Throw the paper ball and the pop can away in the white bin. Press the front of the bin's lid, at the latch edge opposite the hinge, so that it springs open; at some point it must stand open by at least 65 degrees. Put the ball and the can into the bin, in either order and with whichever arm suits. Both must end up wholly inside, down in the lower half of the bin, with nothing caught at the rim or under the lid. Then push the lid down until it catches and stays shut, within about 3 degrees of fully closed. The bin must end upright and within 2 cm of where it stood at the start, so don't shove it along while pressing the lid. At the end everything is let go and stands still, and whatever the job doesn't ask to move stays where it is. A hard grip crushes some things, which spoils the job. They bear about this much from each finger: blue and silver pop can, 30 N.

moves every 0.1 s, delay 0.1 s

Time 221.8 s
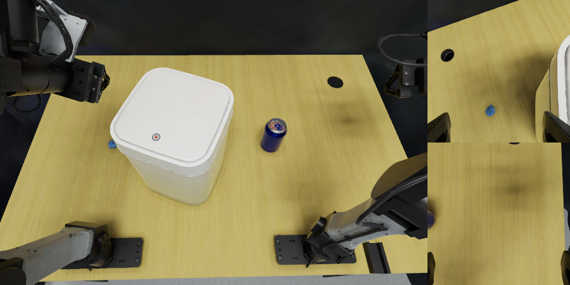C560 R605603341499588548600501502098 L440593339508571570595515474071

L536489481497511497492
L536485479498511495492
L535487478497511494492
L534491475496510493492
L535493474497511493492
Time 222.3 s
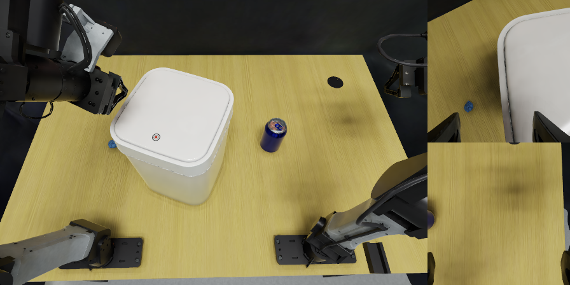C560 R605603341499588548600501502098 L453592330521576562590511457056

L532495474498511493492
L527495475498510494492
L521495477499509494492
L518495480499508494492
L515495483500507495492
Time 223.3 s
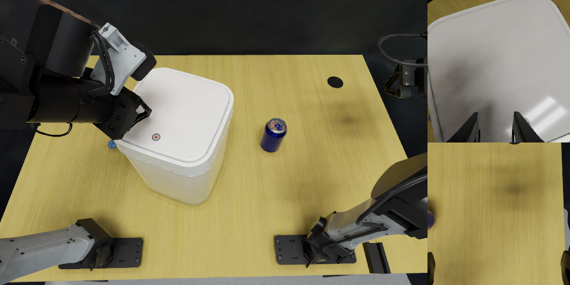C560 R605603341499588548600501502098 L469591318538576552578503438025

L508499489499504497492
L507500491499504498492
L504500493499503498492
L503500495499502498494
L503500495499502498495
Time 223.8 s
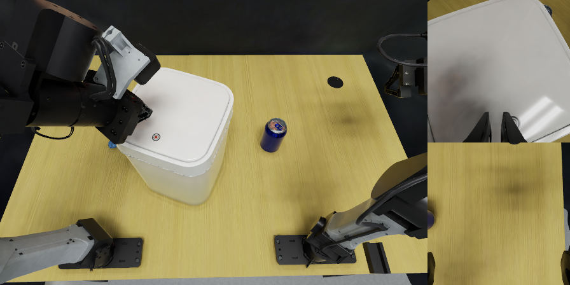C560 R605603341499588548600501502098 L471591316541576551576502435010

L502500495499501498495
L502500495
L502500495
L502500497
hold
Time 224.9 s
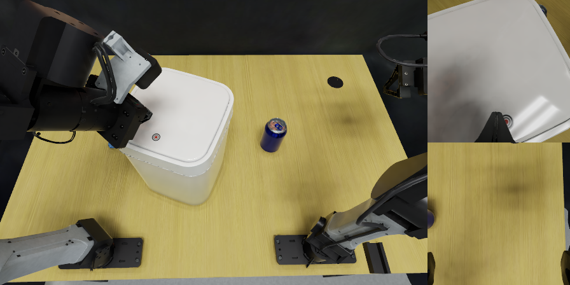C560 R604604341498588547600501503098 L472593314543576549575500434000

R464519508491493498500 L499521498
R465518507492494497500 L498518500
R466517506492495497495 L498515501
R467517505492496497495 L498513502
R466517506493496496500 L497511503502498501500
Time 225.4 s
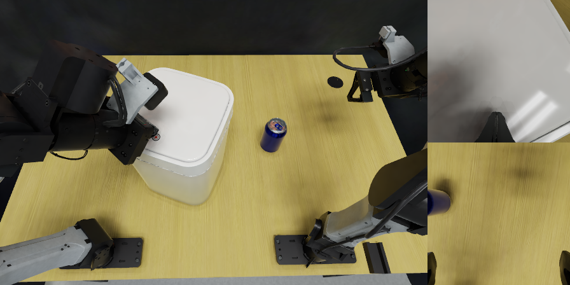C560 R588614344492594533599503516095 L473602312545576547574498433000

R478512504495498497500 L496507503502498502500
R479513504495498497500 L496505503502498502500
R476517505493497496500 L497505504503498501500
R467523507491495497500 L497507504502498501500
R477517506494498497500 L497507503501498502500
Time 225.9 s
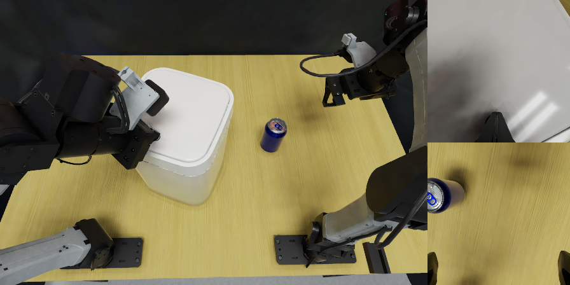C560 R576620346492597523597502525094 L473604312545575548574498433000

R478517506494498497500 L497509503500498503500
R475518506494498496500 L496510503500498503500
R467523507492496496500 L496511503500498503500
R477518505494498497500 L496510503500498504500
R478518505495498496495 L496509503499498504500
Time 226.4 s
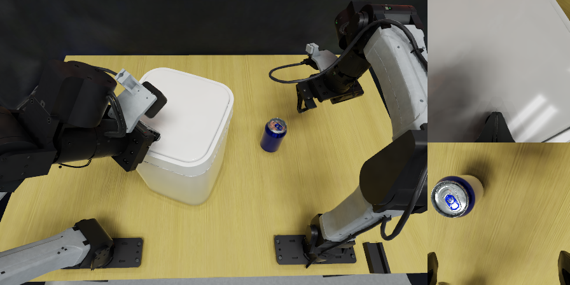C560 R564628348493599512595503532094 L473605312547573550574498433000

R475519506495497496495 L496509503499498504500
R466524506493496495500 L496509503499498504500
R476519504495498496500 L496509503499498504500
R477518504496498496500 L496508503499498504500
R474518505496498495500 L496508503499498504500
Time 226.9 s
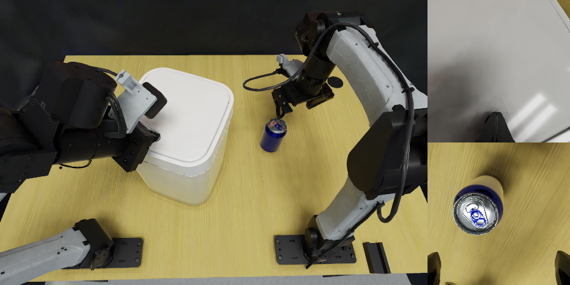C560 R553636349496600502592503538089 L473605312547573550574498433000

R474518505495497496500 L496508503499498504500
R484511505498499497500 L496508503499498504500
R495500506 L496508503499498504500
R498494506504502499500 L496507503499498504500
R498494506504501499500 L496508503499498504500
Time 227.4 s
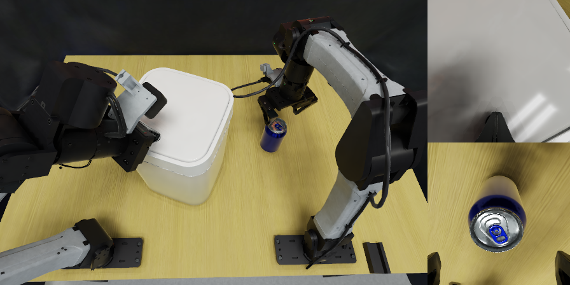C560 R547642349499600495591503541089 L473605312547573550574498433000

R498494506504501499500 L497508503499498504500
R497494506503500499500 L496507503499498504500
R498495504 L496498502499498504500
R499497502 L496488501499498504500
L494482494500498503500
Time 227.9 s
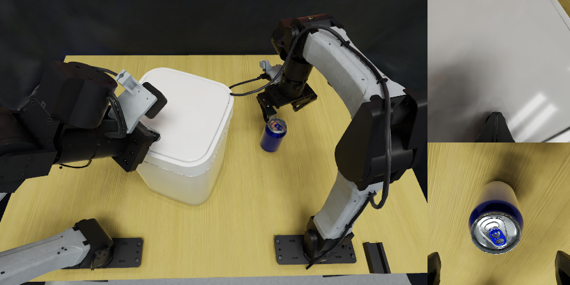C560 R546641350500600498592501540089 L473605311545574549574499433000

L493478487
L490476477503499497500
L488476471503499495500
L481480476503497496500
L476482486503493497500
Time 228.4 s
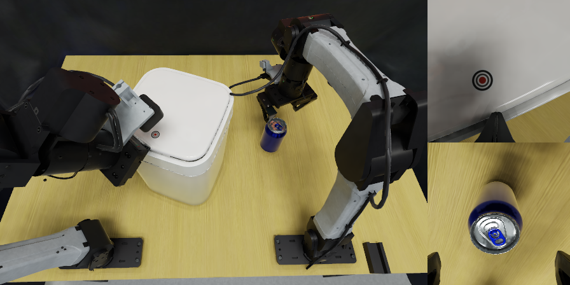C560 R546641351501600498592500540089 L469604303539580545573503432000

L469487498503490500500
L465493505503488502500
L469493507503490501500
L467496508503491504500
L466501508502491507500
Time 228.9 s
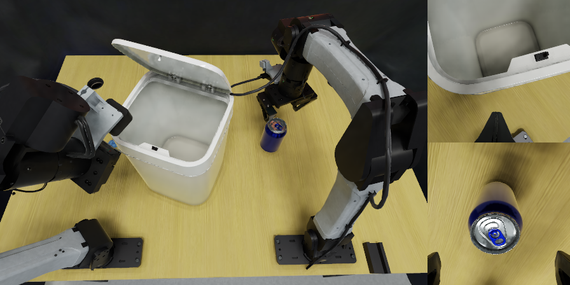C560 R546641351501600498592500540089 L455605302525583550583508445000

L471501506501494506500
L470499505502493506500
L467497506503492506500
L474496504503494504500
L474494506502495505508
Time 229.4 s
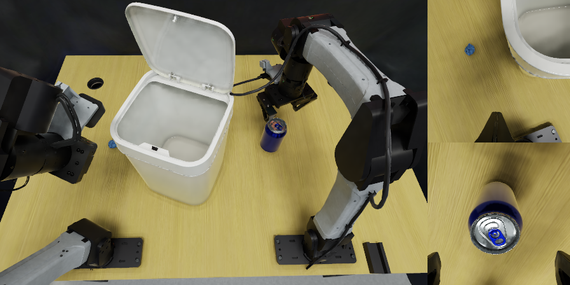C560 R546641351501600498592500540089 L439609306503586552592518464000

L472492509501494506508
L473494519498496506515
L478497529495500506510
L487499538493505504516
L492501541493508502512
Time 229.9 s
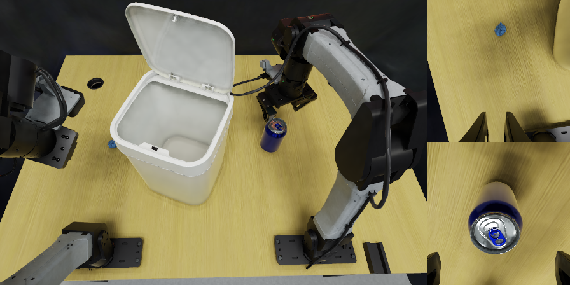C560 R546641351501600498592500540089 L426612312487590541593525475019

L494501541494509500506
L496504540496509497511
L497506539497509496511
L498508539497509495505
L499513537498509494510
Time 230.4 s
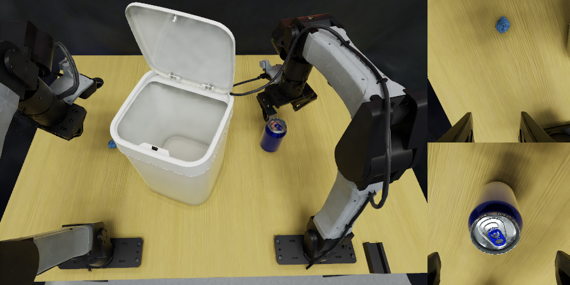C560 R546641351501600498592500540089 L422621326488597523591520464038

L498517535500508493509
L499519532500508492505
L499526526500508491509
L500531523500508491509
L500532520500508490500
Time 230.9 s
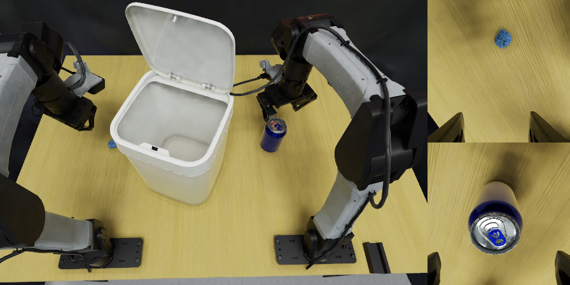C560 R546641351501600498592500540089 L419634338494599516590512457053

L500532519501508491500
L500532517503507491500
L501528514503506491500
L501520512504505492500
L501514513504505493500
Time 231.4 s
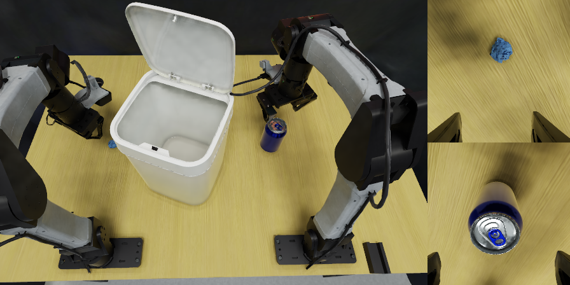C560 R546641351501600498592500540089 L418650341502599512588504452055

L502510512505505494500
L502508512505504494500
L501506511505503494500
L501504511505503495500
L501503511505503495500
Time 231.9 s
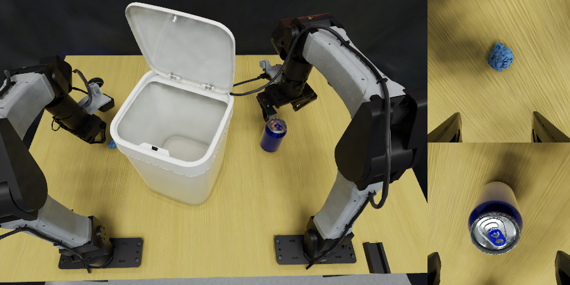C560 R546641351501600498592500540089 L417657342505599512586501449055

L501502511505503495500
L501502512505502495500
L501501511505502495500
L501498511505502496500
L501496510505502496500
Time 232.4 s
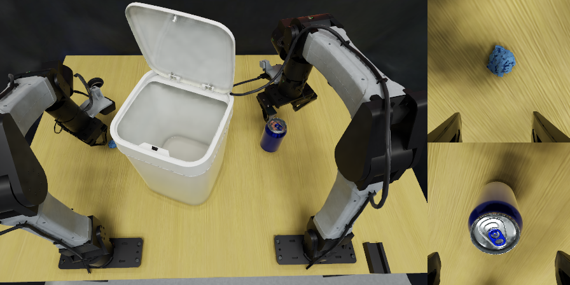C560 R546641351501600498592500540089 L417661343507599511586500448055

L501494511506501496500
L501494511506501496500
L502493511505501496500
L502493511505501496500
L501493510505501497500
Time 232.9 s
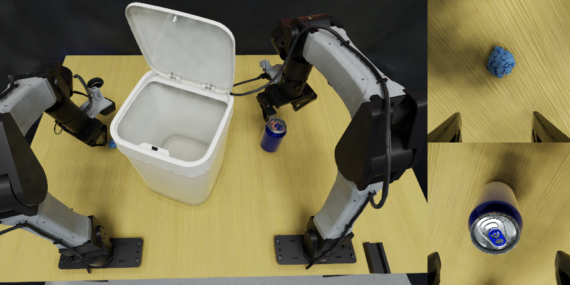C560 R546641351501600498592500540089 L417661343509599512585499448055

L500493510504501498500
L500494508503501499500
L499495506
L499498502
hold
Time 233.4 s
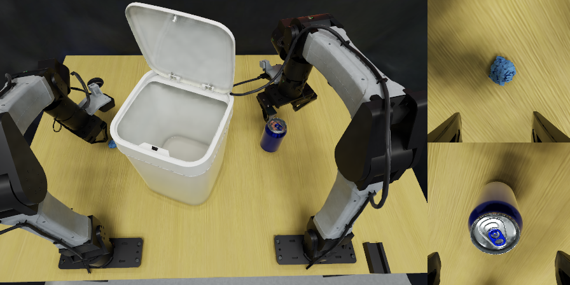C560 R546641351501600498592500540089 L418660345512598515585498447055

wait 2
R501510496
R502520492
R503534487 L503510501
R503537484 L506520502
R502523487 L507521498
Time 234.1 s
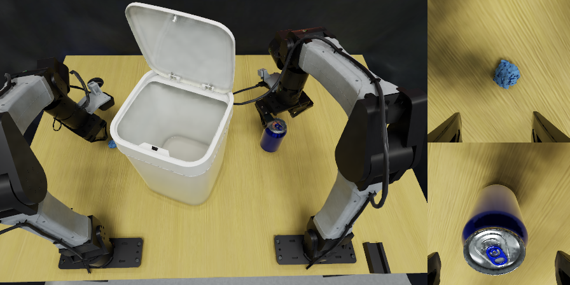C560 R546650350501600497592500540089 L417660348511598519585501447055

R502520489501500500495 L510533491495499500500
R501522493502500501495 L513541494496499500500
R502518493501500500494 L513536492495499500500
R502511492500500500494 L511537490493499499500
R501506494500500500494 L509537494495499500500
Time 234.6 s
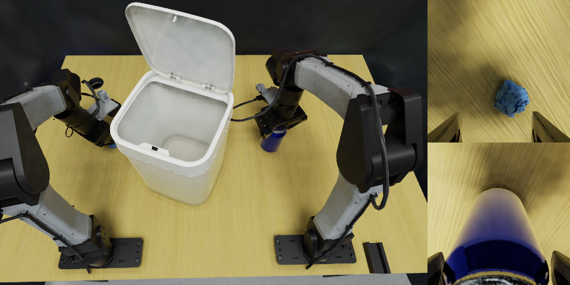C560 R546660348501600497591500540081 L419671350511597520585501447055

R501504494500500500494 L508530492495499500495
R501502494500500500494 L508521487494499500495
R501502494500500500494 L506510488496499500494
R501502494500500500494 L505510488496499501494
R501502494500500500494 L505510489496499501494
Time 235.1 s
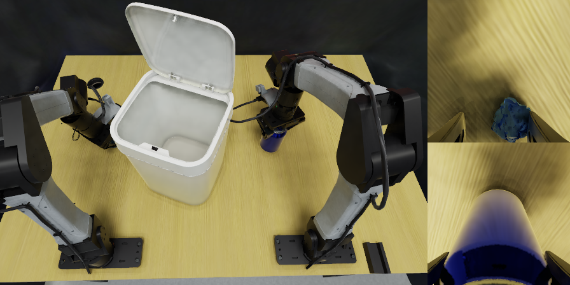C560 R546661348501600497591500541070 L420676351512597519585500447048

R501500496501500500494 L504510489496499501494
R501497498501500501494 L502508490496499501494
R500496499501500501494 L501506491496499501494
R500497500501500500495 L501506491497499501494
R501499500500500500495 L501506492497500501494
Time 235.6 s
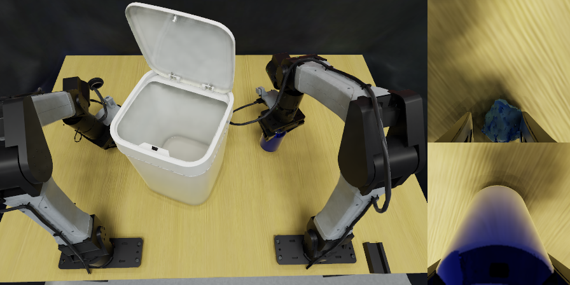C560 R547661347501600498591500541064 L421677350512597519585500447037

R501500500500500500507 L500506492497500501494
L499506493497500501494
L498506494497499501494
L497506494497499502494
L497506494497499502494
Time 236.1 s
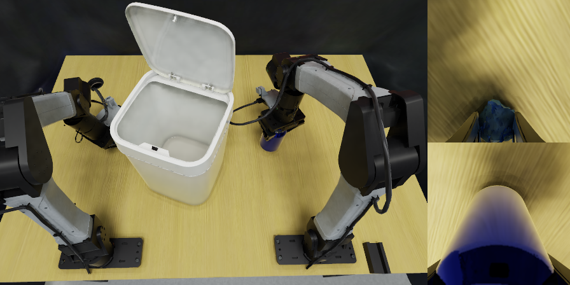C560 R547661347501600498591500541063 L422677349513597518585499447027

L497506494497500502494
L497505494497500502495
L497506494497500502495
L497497494497500502507
L497489494497500502500
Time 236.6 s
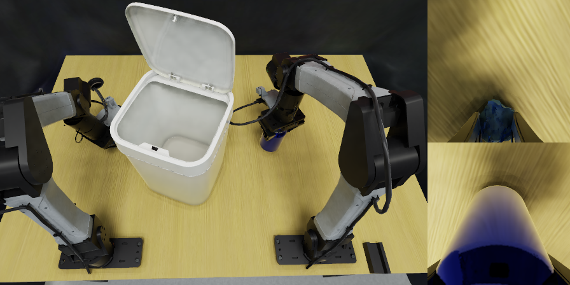C560 R547661347501600498591500541063 L422677350513597518585499447026

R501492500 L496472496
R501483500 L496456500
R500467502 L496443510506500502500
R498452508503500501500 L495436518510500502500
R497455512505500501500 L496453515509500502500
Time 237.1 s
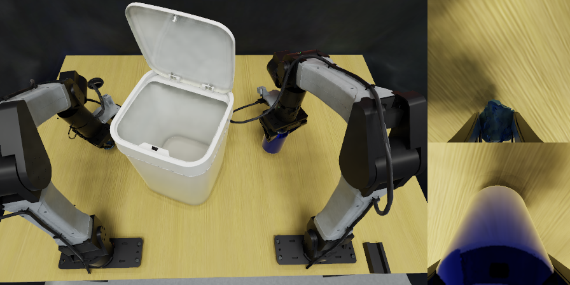C560 R547656344502600494591501541063 L422668345512599509585495448025

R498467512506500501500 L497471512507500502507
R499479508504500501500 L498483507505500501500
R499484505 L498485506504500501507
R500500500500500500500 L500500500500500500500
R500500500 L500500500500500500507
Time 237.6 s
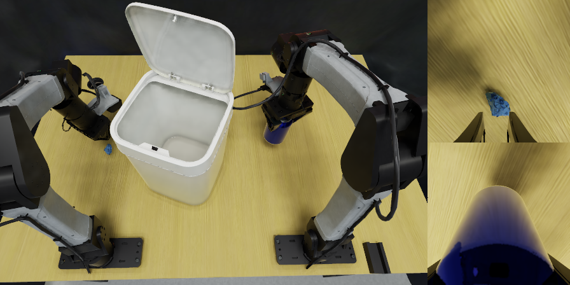C560 R547646346501600496591501541063 L421663346511599512585497448020

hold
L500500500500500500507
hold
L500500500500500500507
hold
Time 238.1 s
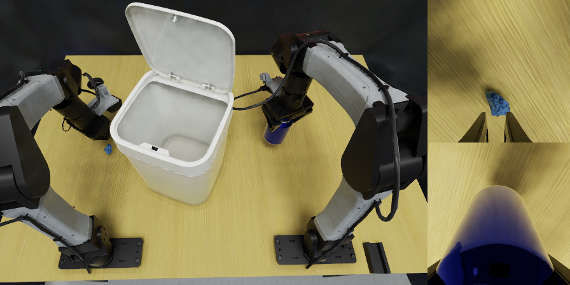C560 R547647345501600496591501541063 L421663346511599512585497448015

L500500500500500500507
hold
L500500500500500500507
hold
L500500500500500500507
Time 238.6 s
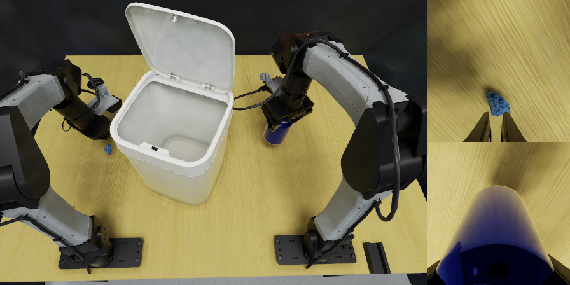C560 R547647345501600496591501541063 L421663346511599512585497448011

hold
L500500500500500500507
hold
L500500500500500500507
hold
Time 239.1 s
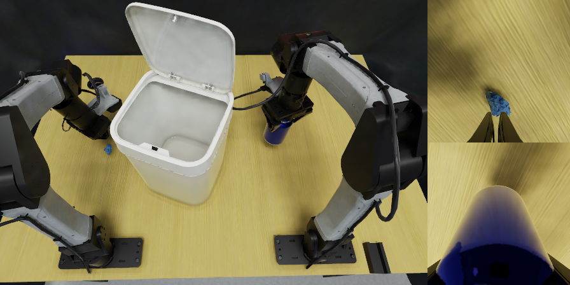C560 R547647345501600496591501541063 L421663346511599512585497448007

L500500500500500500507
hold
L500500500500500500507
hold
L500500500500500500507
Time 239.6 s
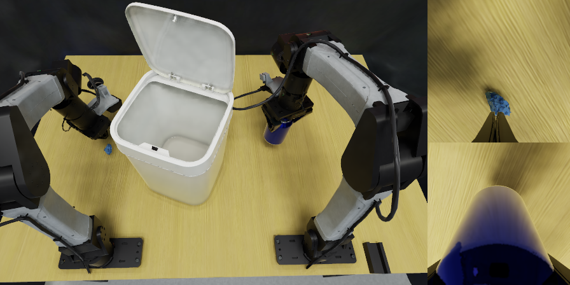C560 R547647345501600496591501541063 L421663346511599512585497448002

hold
L500500500500500500507
hold
hold
L500500499500496500540
